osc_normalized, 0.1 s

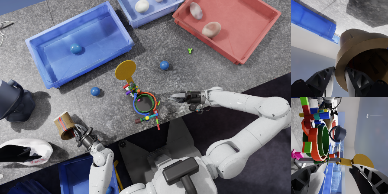R 368 -165 230, 41 91 -4, 5 2 100, 44. L 454 414 129, 92 39 -8, -39 82 -42, 14. Camera 191 77 1257, 22 -10 -97, -41 -91 0

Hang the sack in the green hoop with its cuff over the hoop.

[0.000, 0.000, 0.000, 0.000, 0.000, 0.000, -0.10, 0.037, 0.019, 0.121, 0.045, -0.033, -0.041, 1.00]
